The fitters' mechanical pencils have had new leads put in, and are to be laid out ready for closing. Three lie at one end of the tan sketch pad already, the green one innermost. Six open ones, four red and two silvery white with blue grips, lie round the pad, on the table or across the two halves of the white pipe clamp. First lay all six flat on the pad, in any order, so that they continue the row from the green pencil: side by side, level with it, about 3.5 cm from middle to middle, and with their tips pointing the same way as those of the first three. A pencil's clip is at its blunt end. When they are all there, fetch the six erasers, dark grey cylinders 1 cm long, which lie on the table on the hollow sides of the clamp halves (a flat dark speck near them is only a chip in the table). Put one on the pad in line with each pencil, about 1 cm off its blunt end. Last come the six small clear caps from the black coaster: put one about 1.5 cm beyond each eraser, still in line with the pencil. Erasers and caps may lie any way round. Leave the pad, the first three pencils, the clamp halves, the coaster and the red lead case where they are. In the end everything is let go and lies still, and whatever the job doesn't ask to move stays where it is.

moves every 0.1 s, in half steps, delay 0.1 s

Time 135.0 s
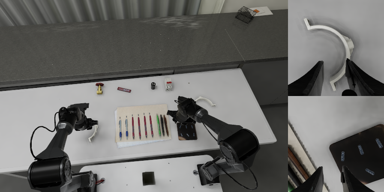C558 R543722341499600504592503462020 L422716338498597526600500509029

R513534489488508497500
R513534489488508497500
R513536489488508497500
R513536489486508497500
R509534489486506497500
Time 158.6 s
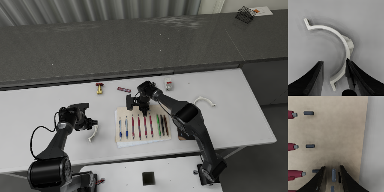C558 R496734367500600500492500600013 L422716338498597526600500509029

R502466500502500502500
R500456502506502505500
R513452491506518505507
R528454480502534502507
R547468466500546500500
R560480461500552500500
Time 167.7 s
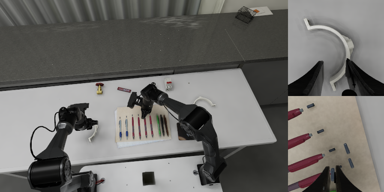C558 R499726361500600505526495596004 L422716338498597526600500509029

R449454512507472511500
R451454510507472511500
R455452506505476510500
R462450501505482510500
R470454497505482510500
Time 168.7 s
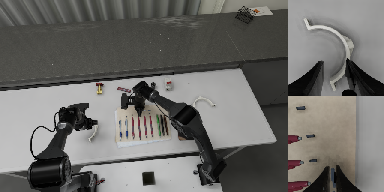C558 R489730367498600505495495600004 L422716338498597526600500509029

R481450492503490510500
R483444492505496510500
R483444492505496510500
R485444491505498510500
R485444491505498510500
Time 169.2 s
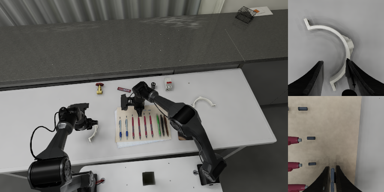C558 R489731367498600505492495600004 L422716338498597526600500509029

R487448493503498510500
R489462493501498508500
R494480497
R498494500
hold
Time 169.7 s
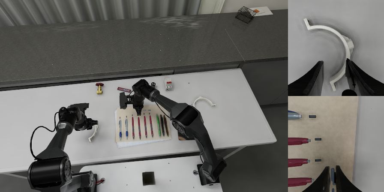C558 R487724366494600506491494599004 L422716338498597526600500509029

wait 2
R500526500496500496500
R502550498493500491500
R502560498493500491500
R504562496495500494500
R502546498
R500534500
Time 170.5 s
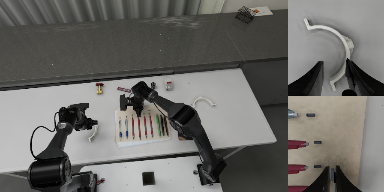C558 R487730366497600503491497600004 L422716338498597526600500509029

R500524500
R502520498
R502516498498500496514
R502516498498500496509
R502516496
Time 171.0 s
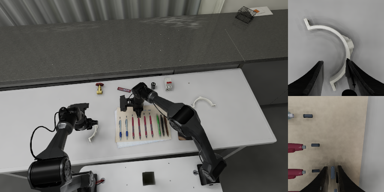C558 R487732366496600503491496600011 L422716338498597526600500509029

R504514498
R504510498
R504506500
R502504500
R502490500
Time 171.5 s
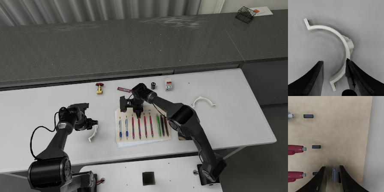C558 R487734365497600503491497600013 L422716338498597526600500509029

R502478500
R502466500502500502500
R502458500504500504500
R527456486502516504508
R553458472500530502508
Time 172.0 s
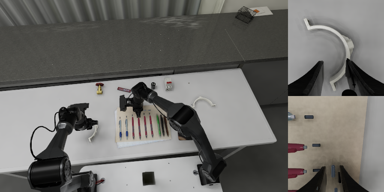C558 R487730365496600504492496600016 L422716338498597526600500509029

R548472476500528500500
R554482479500528502500
R562490475502528502500
R575494470500530500500
R577494469500532502500
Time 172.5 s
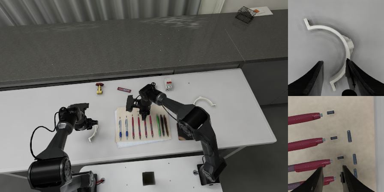C558 R498726358498600502511498599020 L422716338498597526600500509029

R579496467500532500500
R579498467500532500500
R579500465500532500500
R579502465500532500500
R579504465498532500500
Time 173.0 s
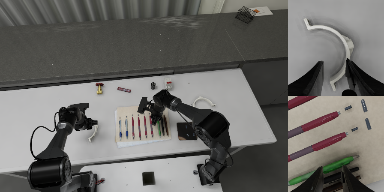C558 R516724349499600502534498594020 L422716338498597526600500509029

R581506465498532500500
R582508463498532498500
R582510463498532498500
R582510463496532498500
R582512463496532498500
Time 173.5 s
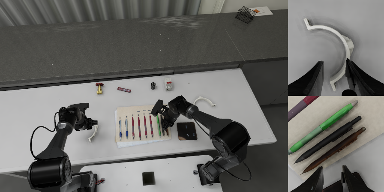C558 R532722340499600502554499584020 L422716338498597526600500509029

R582512461496532498500
R578516463494532497500
R571518466494528497500
R561520471494524497500
R548518474494520497500
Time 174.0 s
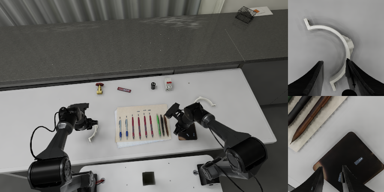C558 R546722333499600502569499572020 L422716338498597526600500509029

R536518481494514497500
R527524486494514497500
R523530490492516497500
R519532492492516497500
R517532493492514497500
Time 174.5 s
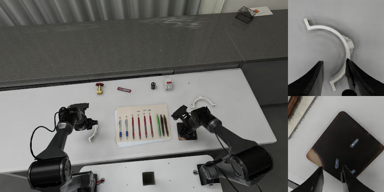C558 R552723330499600502577499564020 L422716338498597526600500509029

R515532491492514497500
R515530491492514497500
R515530491492514497500
R513526493492508497500
R508522495494504497500
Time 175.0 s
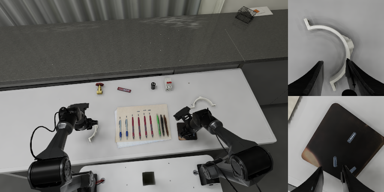C558 R554726329499600502582500557020 L422716338498597526600500509029

R506520497494502497500
R504518496492502497500
R504518496492502497500
R506518497492502497500
R504516496494500497500
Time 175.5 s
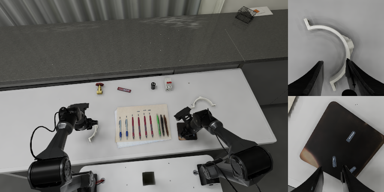C558 R554727329499600501583500556020 L422716338498597526600500509029

R502512498
R502506498
hold
hold
hold
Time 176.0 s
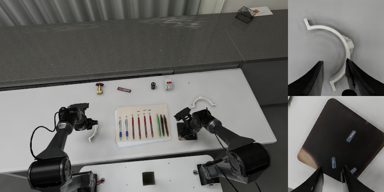C558 R555728328500600500583500556020 L422716338498597526600500509029

R502514500
R502526502
R502532502
R500532502
R500524502
R500520502
